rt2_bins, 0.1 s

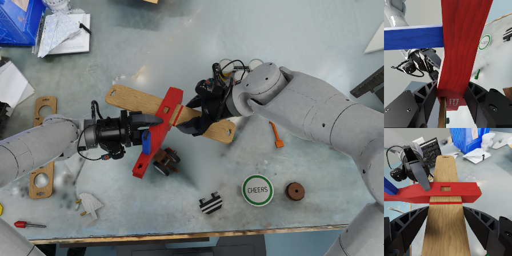R 433 3 252, 9 72 -68, 88 -37 -28, 70. L 413 75 246, 11 -98 -13, -25 10 -96, 46. Camera 120 6 1026, 34 -2 -94, -5 -100 0

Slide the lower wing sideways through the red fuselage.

0 128 129 128 128 128 128 172 128 128 128 128 128 128 255
